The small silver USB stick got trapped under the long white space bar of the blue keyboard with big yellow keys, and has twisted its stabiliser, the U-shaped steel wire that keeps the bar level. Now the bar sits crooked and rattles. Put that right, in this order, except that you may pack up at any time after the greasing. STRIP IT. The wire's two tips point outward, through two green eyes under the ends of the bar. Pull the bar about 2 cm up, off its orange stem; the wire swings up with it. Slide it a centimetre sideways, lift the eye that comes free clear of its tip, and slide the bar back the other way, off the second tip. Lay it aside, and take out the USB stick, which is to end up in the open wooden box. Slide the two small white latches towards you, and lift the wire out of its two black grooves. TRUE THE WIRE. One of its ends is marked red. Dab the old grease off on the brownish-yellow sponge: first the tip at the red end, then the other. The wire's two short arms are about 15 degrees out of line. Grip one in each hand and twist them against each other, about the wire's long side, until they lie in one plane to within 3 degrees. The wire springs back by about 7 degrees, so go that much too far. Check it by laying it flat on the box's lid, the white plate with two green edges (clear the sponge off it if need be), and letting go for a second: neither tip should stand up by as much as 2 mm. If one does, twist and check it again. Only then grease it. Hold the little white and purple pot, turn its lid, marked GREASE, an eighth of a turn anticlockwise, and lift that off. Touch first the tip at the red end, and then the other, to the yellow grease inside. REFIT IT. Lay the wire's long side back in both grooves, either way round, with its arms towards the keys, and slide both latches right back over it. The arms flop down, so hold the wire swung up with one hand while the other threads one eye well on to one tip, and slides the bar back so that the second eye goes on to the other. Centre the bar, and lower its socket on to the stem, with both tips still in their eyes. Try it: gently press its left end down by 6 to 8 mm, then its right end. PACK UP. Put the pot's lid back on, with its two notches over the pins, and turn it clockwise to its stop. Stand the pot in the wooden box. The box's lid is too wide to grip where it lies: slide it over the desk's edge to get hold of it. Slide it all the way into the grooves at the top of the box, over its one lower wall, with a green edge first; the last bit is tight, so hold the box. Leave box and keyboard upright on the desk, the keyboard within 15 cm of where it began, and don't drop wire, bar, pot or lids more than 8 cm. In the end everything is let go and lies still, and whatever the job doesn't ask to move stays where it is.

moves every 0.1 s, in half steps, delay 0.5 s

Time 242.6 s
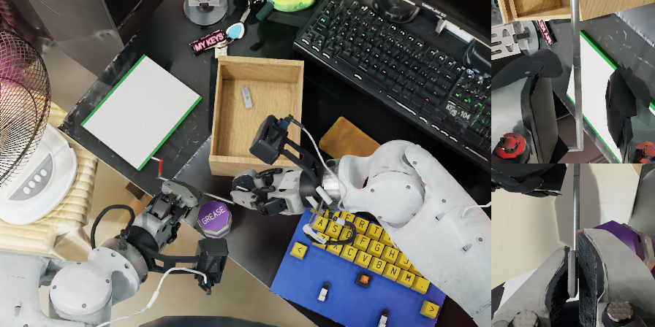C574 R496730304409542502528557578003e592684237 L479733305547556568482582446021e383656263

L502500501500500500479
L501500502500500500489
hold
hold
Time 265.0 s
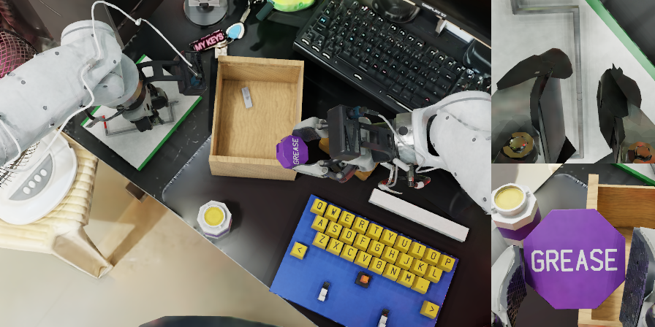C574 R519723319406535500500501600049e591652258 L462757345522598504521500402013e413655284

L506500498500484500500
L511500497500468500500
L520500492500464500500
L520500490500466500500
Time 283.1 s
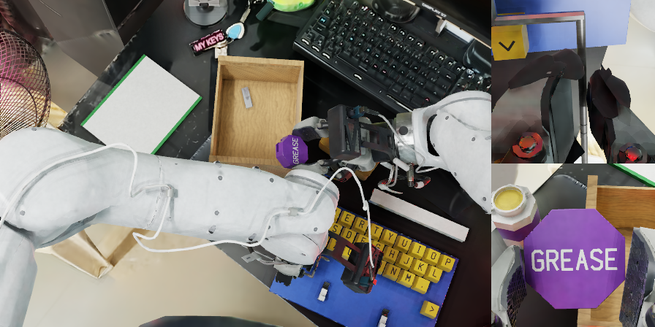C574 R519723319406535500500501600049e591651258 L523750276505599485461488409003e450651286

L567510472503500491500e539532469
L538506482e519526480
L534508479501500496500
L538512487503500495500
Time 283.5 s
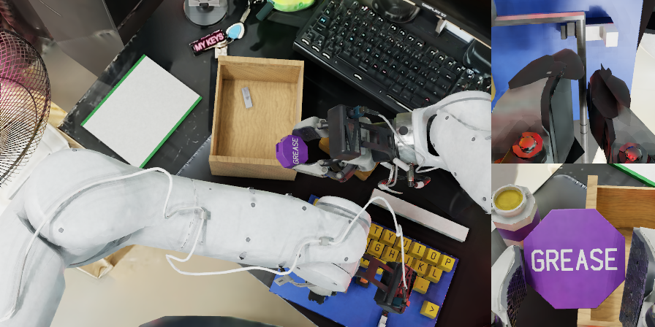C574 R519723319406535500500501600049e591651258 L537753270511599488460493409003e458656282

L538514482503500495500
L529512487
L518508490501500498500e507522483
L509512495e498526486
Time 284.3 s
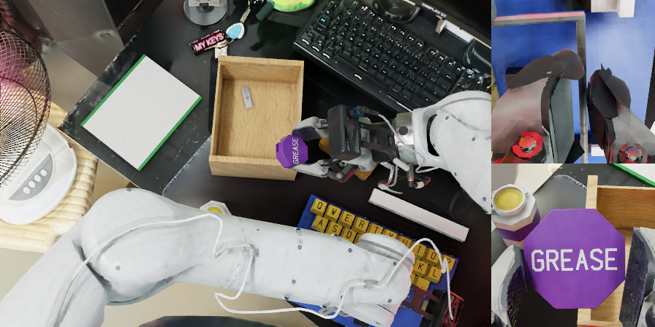C574 R519723319406535500500501600049e591651258 L553757263518598492458500409003e469663274

L500516500
L500514500e498520488
L499508498e497516490
L499502496
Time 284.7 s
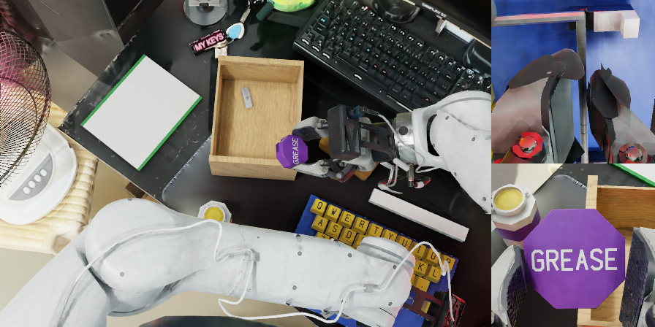C574 R519723319406535500500501600049e591651258 L554759263519598491459500409003e469666272

hold
hold
hold
hold
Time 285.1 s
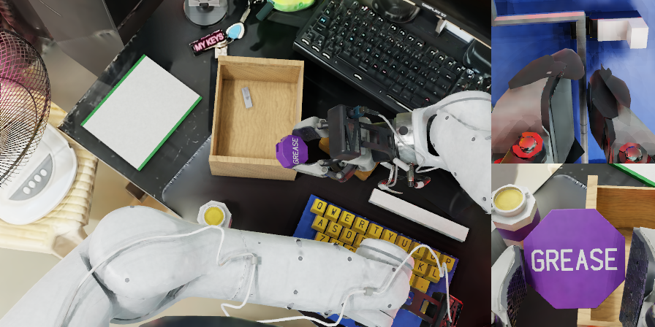C574 R519723319406535500500501600049e591651258 L554762263519598492458500409003e470668270

L499504502
L499510502
L499512502
L500510500
L500508500
L499506498e497514490
L500504500e498514492
hold
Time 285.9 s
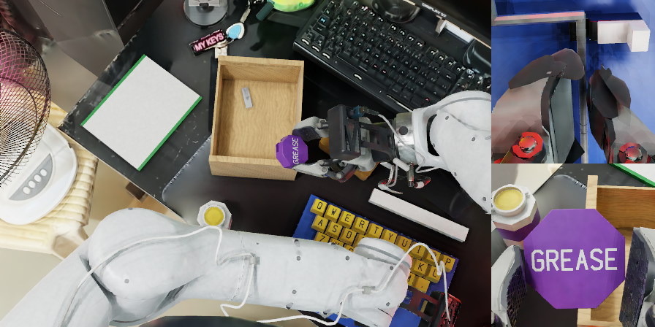C574 R519723319406535500500501600049e591651258 L553763263519598491459500409003e469669270

L498502501498500501515
L498502501498500501515
L498502501500500500511
hold
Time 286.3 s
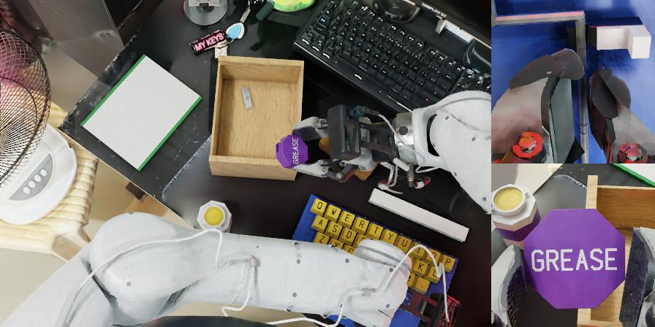C574 R519723319406535500500501600049e591651258 L554764263519598491458500409003e470670269

hold
hold
hold
hold
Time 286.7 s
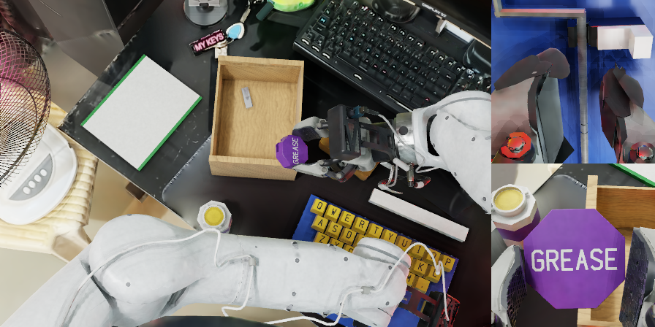C574 R519723319406535500500501600049e591651258 L553764263518598491459499409016e469671268

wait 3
L494474502
L488450502499500498500
L466460510497498490500
L441484513493500485500
L436498515494500487500
L439498512494500487500e410514519
L434500509493500485500e403514510
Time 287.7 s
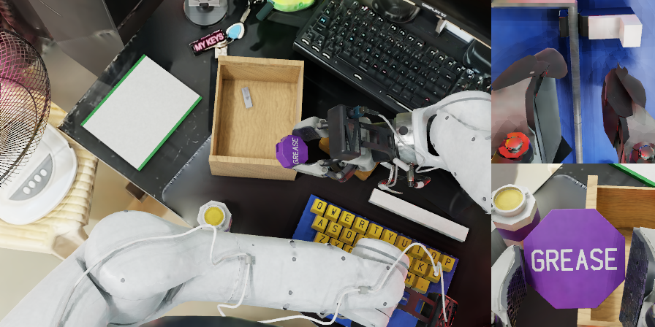C574 R519723319406535500500501600049e591651258 L552762262518598491458499409017e466670270

L443502507492498488500
L470510503496500495500
L492520500
L499516504
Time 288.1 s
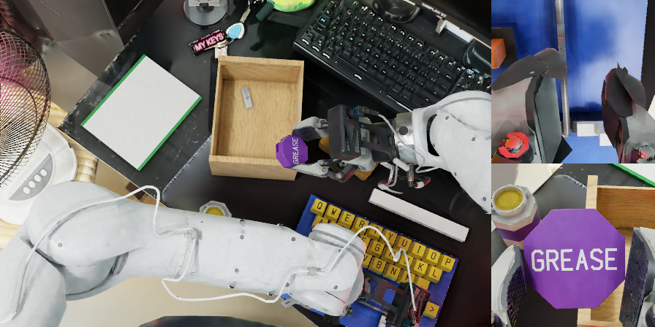C574 R519723319406535500500501600049e591651258 L542759265527595487458500409017e451670277

L503506511
L509498516
L512496517
L512496519
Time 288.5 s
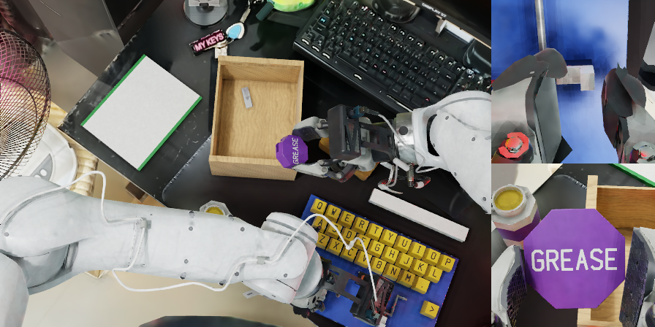C574 R519723319406535500500501600049e591651258 L533761266533593484458499409017e439672279

L510496520
L511484507
L512470492
L537474476
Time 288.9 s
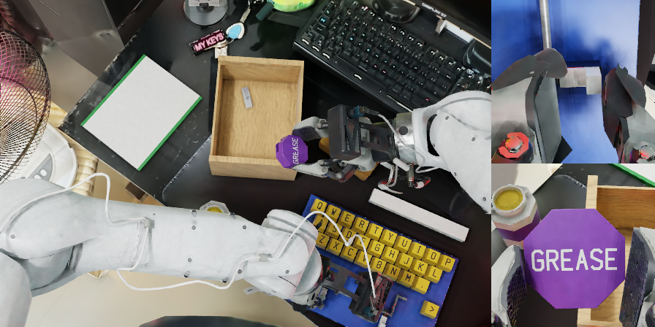C574 R519723319406535500500501600049e591651258 L533762268532593484458499409017e439672278

L557490466
L549498469
L548500471e539518478
L555500469e548520473
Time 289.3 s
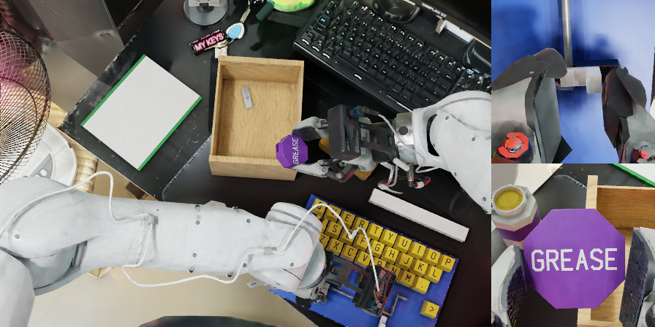C574 R519723319406535500500501600049e591651258 L534760269532593484458499409017e441671279

L550498466
L550502470
L555506469
L539502476
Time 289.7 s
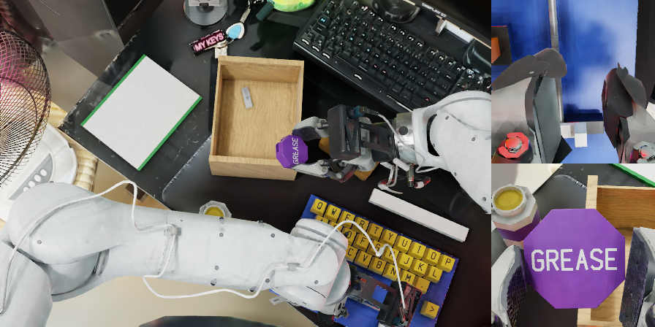C574 R519723319406535500500501600049e591651258 L544759263532593485458500409017e449673276

L512512492
L501522504
L505516503
L507504510
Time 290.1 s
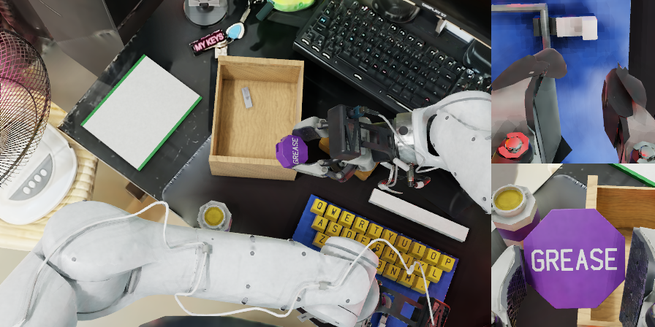C574 R519723319406535500500501600049e591651258 L555759256533593484458499409017e457675272

L509500516
L510498518e504504493
L510496518e504506493
L508498514
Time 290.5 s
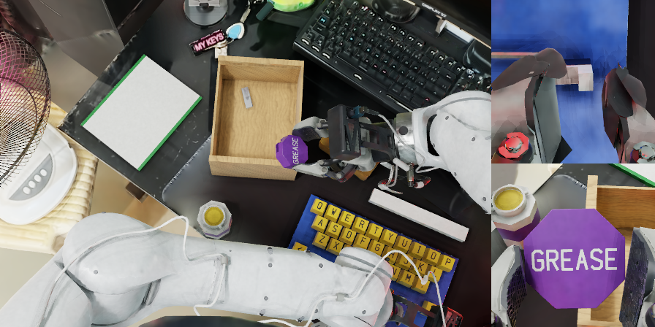C574 R519723319406535500500501600049e591651258 L557762255533593484458499409017e462676269

L502480506501498502500
L495462497501498504500
L484448496509500516500
L473444502514500527500
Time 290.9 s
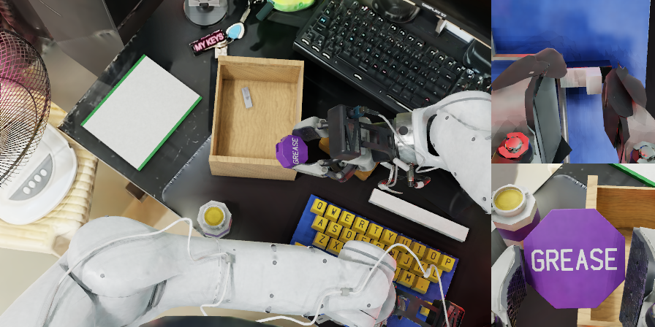C574 R519723319406535500500501600049e591651258 L558762258533593484458499409017e463676268

L489460499509500516500
L502482501
hold
hold
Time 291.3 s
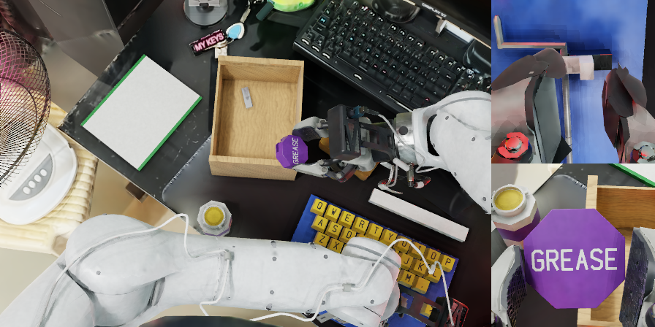C574 R519723319406535500500501600049e591651258 L555757259526596487459498409018e463675269

hold
L483480512498500492506
L461462522496498487506
L464468526497496490505
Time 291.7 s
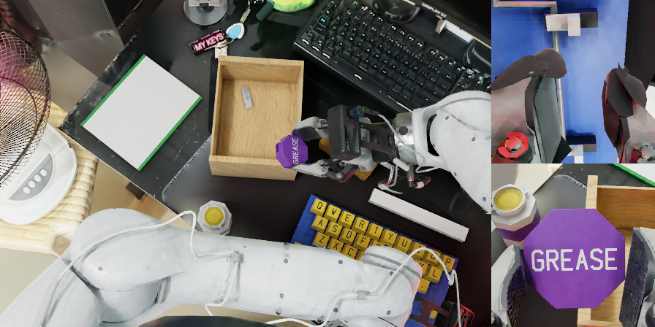C574 R519723319406535500500501600049e591651258 L554752258519598490459499409018e463672271

L461482524496498487509
Re490486509 L450492528494498481508
Re488484510 L432500539492496481505
L456500522495498489500
L457500523497496489508
L449496526495498483508
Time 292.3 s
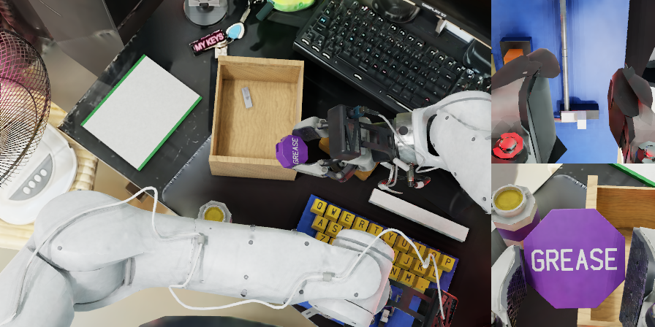C574 R519723319406535500500501600049e591651258 L548746262528595488460500408026e451672276

L432502537493496483506
Re488486510 L456500522495496489500
Re486484510 L454500522494496487508e437504484
L447496526494498481508e422502477
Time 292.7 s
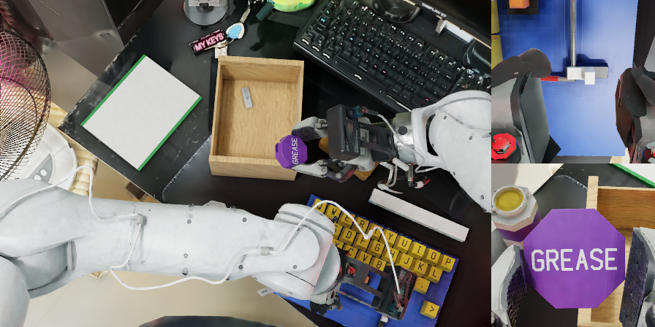C574 R519723319406535500500501600049e589650259 L538745268539591485462501408032e435672278

L432504539492494481505
L460502520495496489500
L457502523497496490508
L448498528495496483508
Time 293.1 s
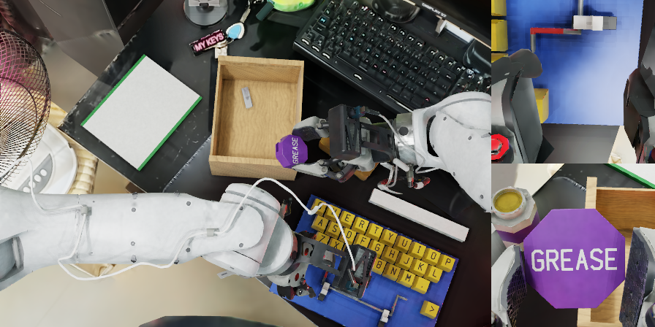C574 R519723319406535499500501600049e589649260 L528745274549585482463501407040e420672277

Re486488508 L431504540493494483506
Re486488510 L455506524495496491500
R481514487500504492490 L456504526495496489508
R461524476499508490490 L446500529493498483508
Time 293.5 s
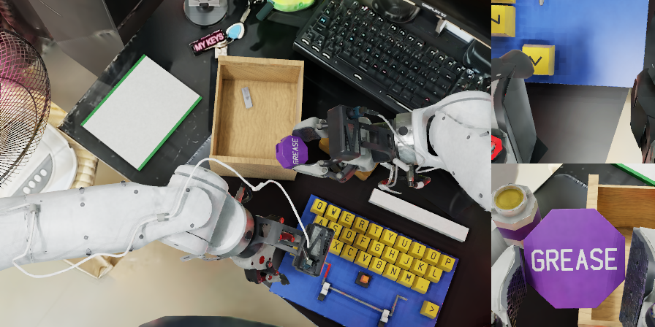C574 R519723319406535500500501600049e588648260 L519745279557580481466502406046e408671273

R449524463497508490490 L427508543493494483506
R470516476498506494490 L454506526497494489500
R469516474498506492490 L453506525497494489508
R463528474498510488490 L446502529493496483508
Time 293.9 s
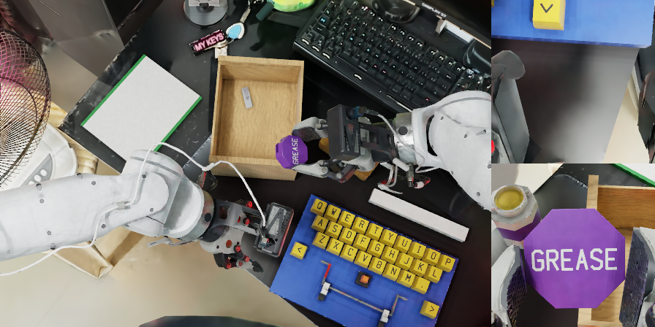C574 R518723319407536501501500600049e587646261 L509744284566572479468502405053e399669270

R452530460497510489490 L432510539493494483505
R450532459496510487490 L438518536492494481509
R448534459496510487490 L441528532492494481508
R451530461497508489490 L446534529491494484505
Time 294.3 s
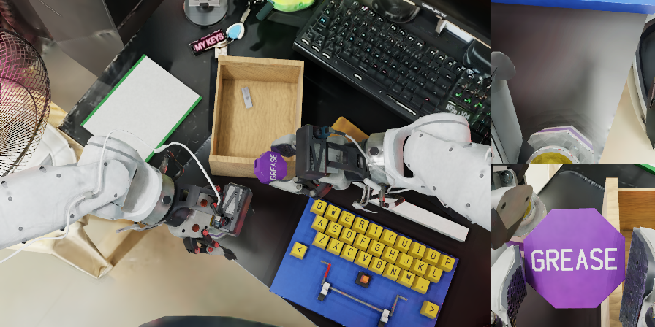C574 R510728314410542505506501600049e588643261 L499744290574563478470502405061e393667266

R475518474498504492490e496504501 L469524514494496493500e512500511
R484516480498504494490e498506501 L481530508496498495508e519504515
R483520486498508494490 L487532506498500492508
R478522475496506495490 L485538505496498495506
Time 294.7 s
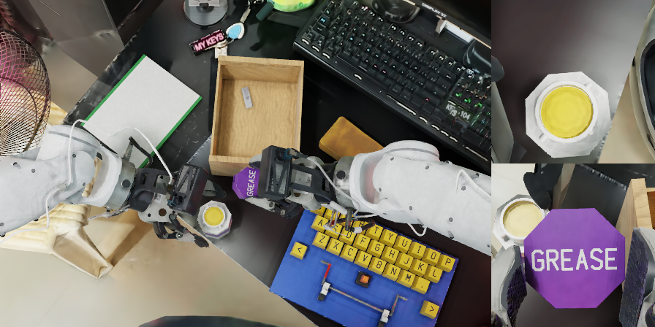C574 R500735307415552513515500599049e587640261 L486746298585549478473502404073e391667264

R483518478496504495490 L488532502496498495500
R488518483496504495490 L492526500496498495500
R492516486 L492522502
R494514487499502496490 L492520502499500496500
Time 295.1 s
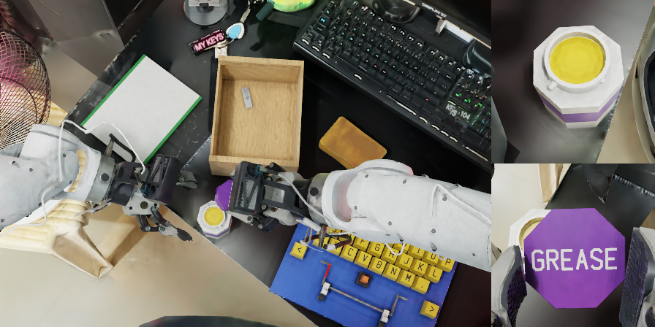C574 R495737304418556515518499598049e586641262 L482750300588542478475501403078e394669266

R495514489 L494518502
R492514488497504497490 L494520500498498499500
R494516487496504495490 L494518500497498497500
R498512488 L495514497
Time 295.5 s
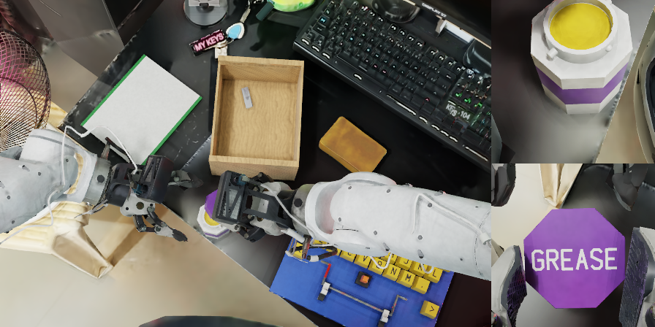C574 R491739301420558517521500598049e584641263 L480755301590538478476500403081e400673266

R502508493 L497508497
R505508496 L498502499
R505508496
R505508496 L498502499
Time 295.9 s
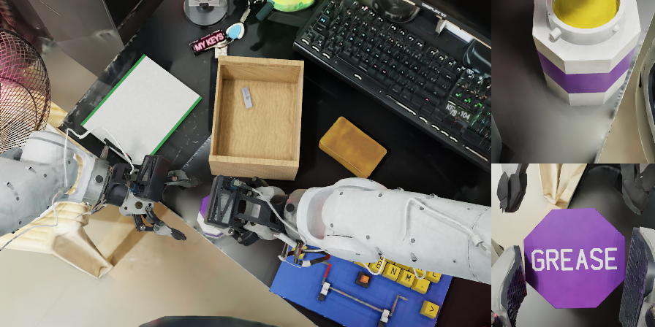C574 R489740300422560518522499598049e583642263 L480758302591535478477500403081e403675267

R504504499 L498502499
hold
hold
hold
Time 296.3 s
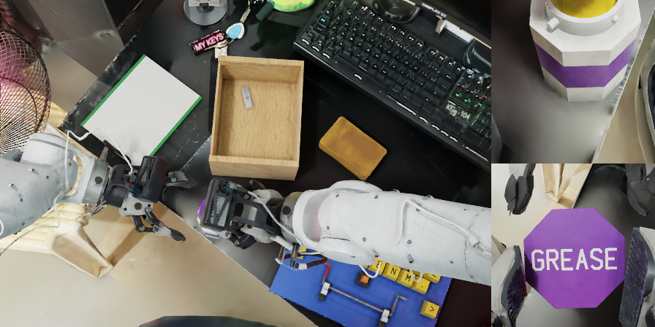C574 R489741299422561518522500597049e583642264 L479759302591534478477499403081e404676267

hold
hold
R500506500 L519508492
R500512500 L532514488
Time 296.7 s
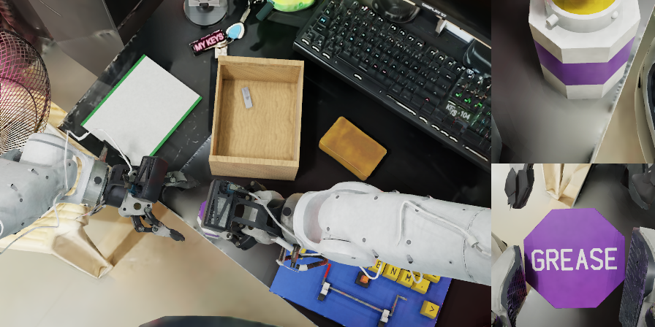C574 R489742299423561518523500597049e582642264 L479759301591535478477499403081e405677267

R500514500 L538512488502502499500
R499510498 L522504496
R499512498 L515504500
R500516500 L516506499
R502514499 L514504498
R501512498 L512502498
R499514498 L513502500
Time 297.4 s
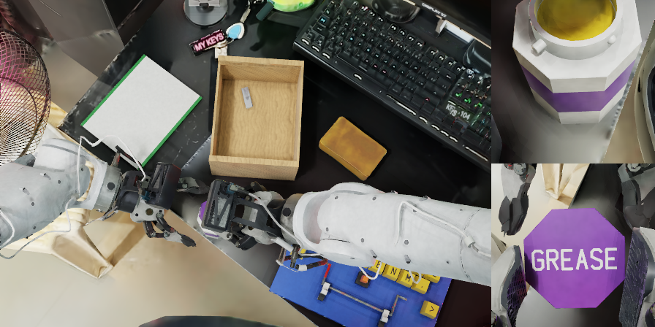C574 R489743299423561518523500597049e582643264 L484761299591535477476500403081e407678267

R499514498 L516502499
R499510498 L515504500
R501506498 L515504500
R501504498 L513502500
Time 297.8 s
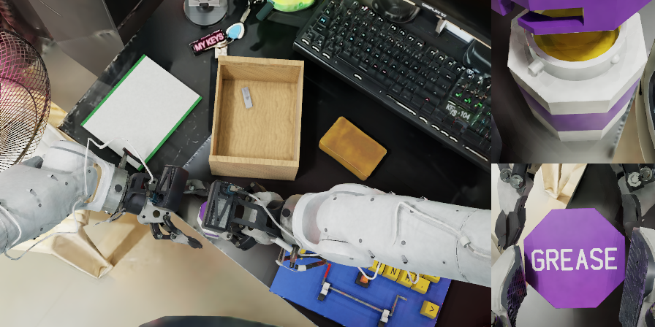C574 R489745300423561518523500597049e581644264 L486762299591535477476500403081e408679267

L506500500500498500464
L501500502500498500464
L501500502499500498475
L501500502500500500488
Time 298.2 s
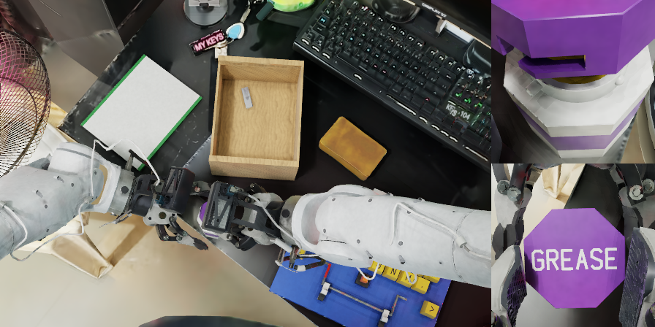C574 R489747300423561518523500597049e580645264 L489763298591535477476500403081e410680266

L501500502500500500488
L500500500500500500488
hold
hold
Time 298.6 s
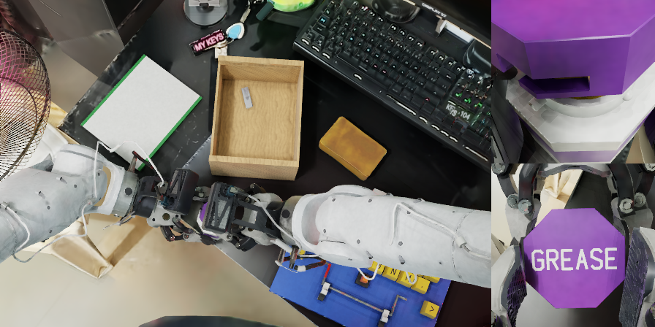C574 R489747299423561518523500597049e580646264 L490763298591535478476500403059e410680266

hold
hold
R500502500502502506490
R501506498503504510490
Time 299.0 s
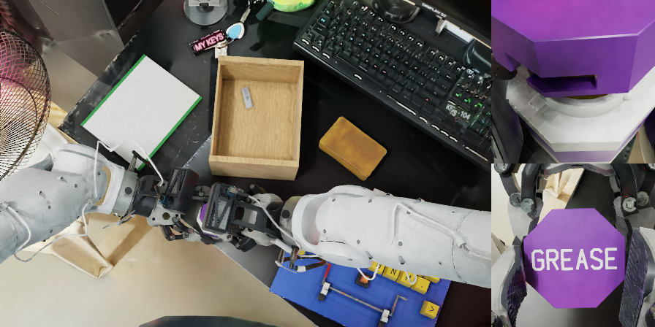C574 R489747299423561518523500597049e581646264 L490763298591535478476500403059e410680266

R503510497502504506490
R501510498
R499504502
R497502503
R492500502
R488500502
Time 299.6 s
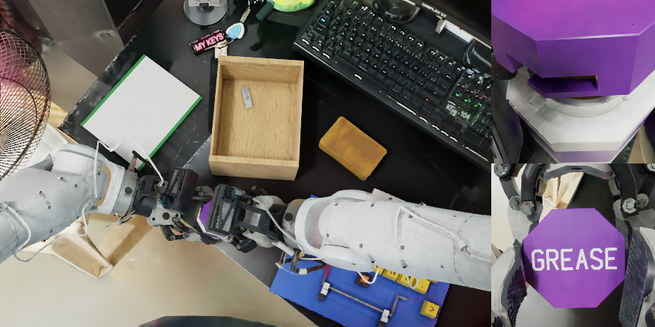C574 R489748299420557520524500597049e581648264 L490763298591535478476500403059e410680266

R490500501499500498490
R492500500499500496490
R492498500498500494490
R492498502500500492490
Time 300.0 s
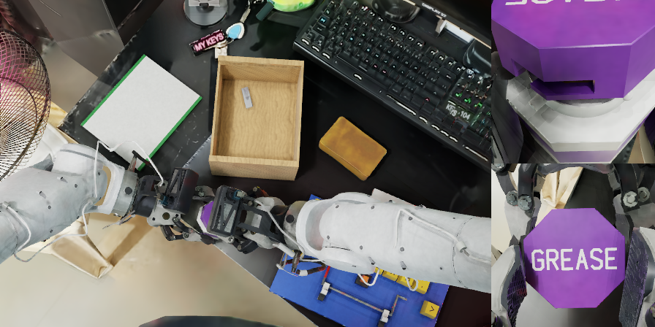C574 R489749299421557520525500597049e581649263 L490763298591535478476500403059e410680266

R492498502499500490490
R492500502498500488490
R494500500498500486490
R494500500497498484490
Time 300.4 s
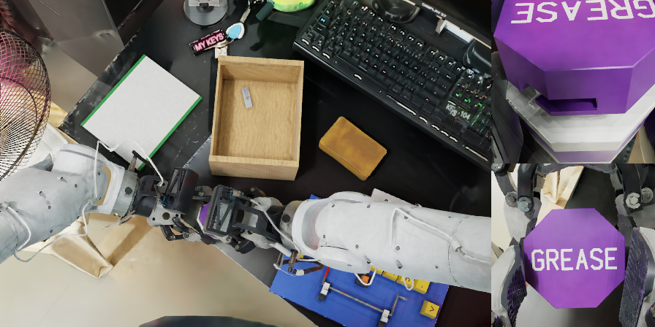C574 R488750299422559520525500597049e580649264 L490763298591535478476499403059e410680266

R496500499497498490490
R496498501
R496498501
R496498501
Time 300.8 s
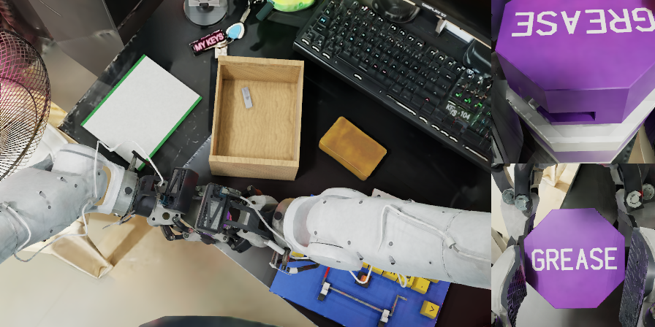C574 R488750299428567519525500597049e578646265 L490763298591535478476499403059e410680266

R496498501
R496496501
R496496501
R496498501
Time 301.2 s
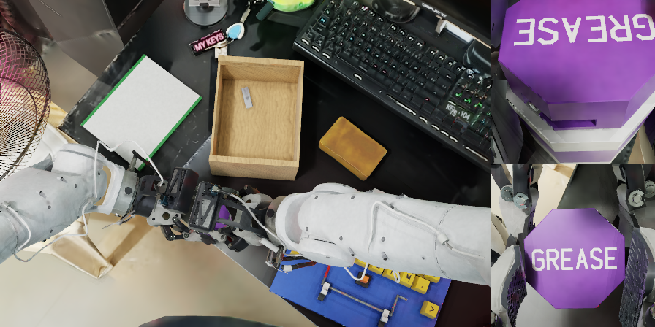C574 R488751299431570518525500597049e576645266 L490763298591535478476499403059e410680266

R498498501
R498498501
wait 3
R498500501500500492490
R500504500497500484490
R500504500495500485490
R502506499496500487490
R502504499498504492490
R502502499499510498490
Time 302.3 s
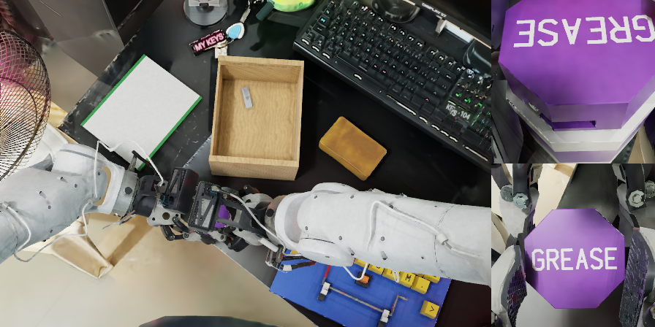C574 R488751299432571517525500597049e576644266 L490763298591535478476499403059e410680266

R502502499500524500490
R502502499500534500490
R501502498500530500490
R503502497498524501490e519524492
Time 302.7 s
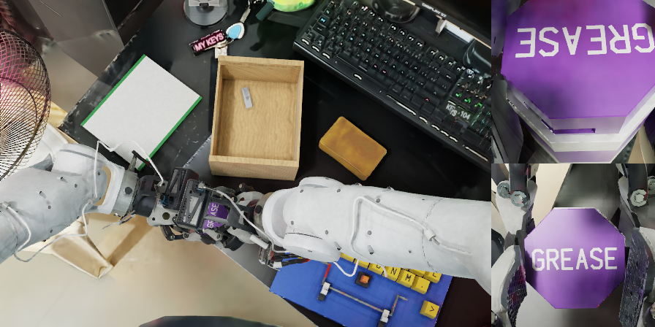C574 R487752300439578516526500597049e573642267 L490763298591535478476499403059e410680266

R503502497498522501490e517524493
R501502498498522501490
R501504498500522500490
R503502497500520500490
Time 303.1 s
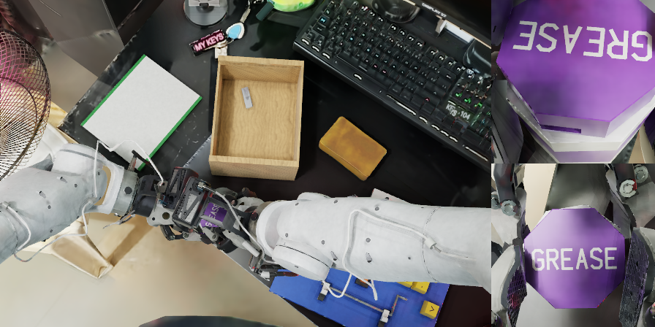C574 R488752300443578527542499591049e574643267 L490763298591535478477500403059e410680266

R503502497498520501490
R503502497498520501490
R501504498500520500490
R501504498500520500490
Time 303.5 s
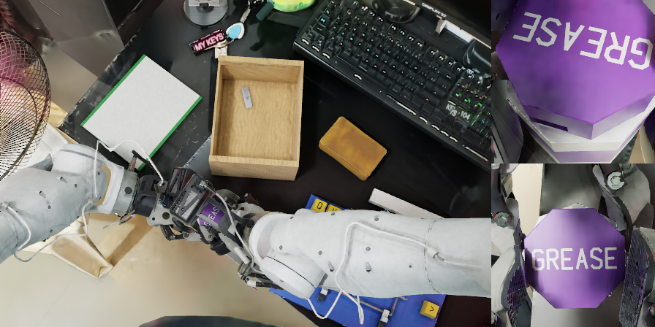C574 R488752300449578537558499582049e576647266 L490763298591535478477500403059e410680266

R501502498498520501490
R501502498498520501490e505532490
R501502498500524500490e503538489
R501504498501528502490
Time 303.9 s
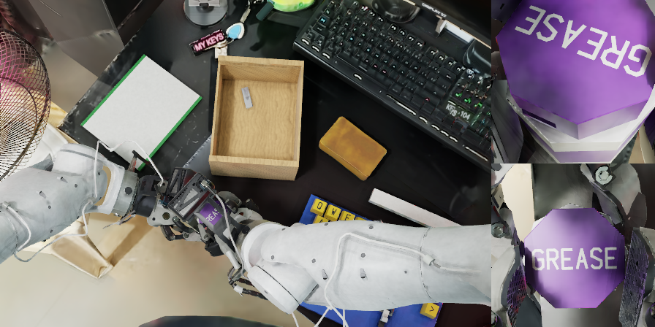C574 R488751300455578544569499573049e576651265 L490763298591535478476500403059e410680266

R501504498499526502490
R501504498498522501490
R501502498500516500490
R499502498500512500490
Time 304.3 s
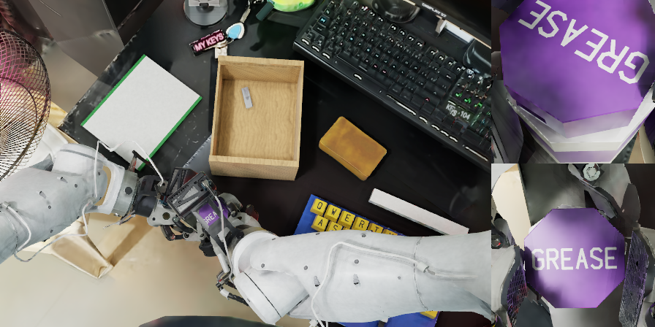C574 R488751300462578550579499561049e576656264 L490763298591535478476500403059e410680266

hold
hold
hold
hold
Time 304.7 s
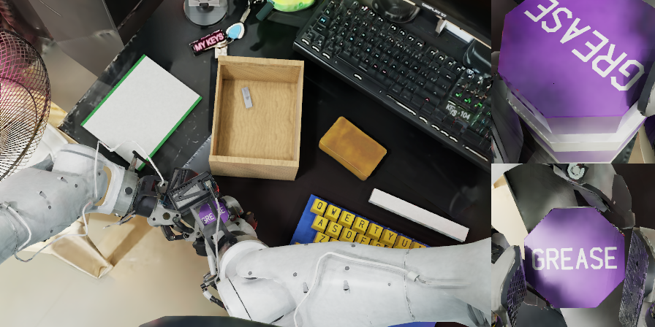C574 R488751300470578556588499548049e575661262 L490763298591535478476500403059e410680266

hold
hold
hold
hold
